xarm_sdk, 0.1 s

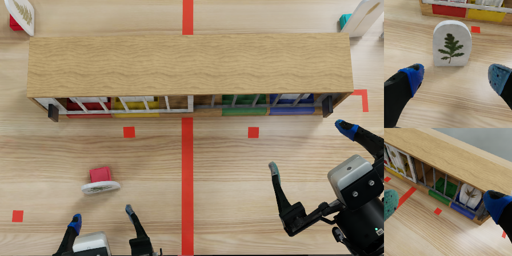R 240 -164 209, 82 45 -36, 51 -85 9, 94. L 159 124 66, 89 15 -43, 17 -98 1, 73. Camera 135 -14 822, 21 0 -98, -1 -100 0
right.set_servo_cartesian([239.9, -164.0, 209.2, 165.1, -68.3, 44.9])
right.set_gripper_position(850)
left.set_servo_cartesian([158.9, 124.3, 65.7, 178.6, -64.5, 11.2])
left.set_gripper_position(659)

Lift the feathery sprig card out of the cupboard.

left.set_servo_cartesian([168.2, 129.4, 54.2, 179.5, -67.1, 12.5])
left.set_gripper_position(652)
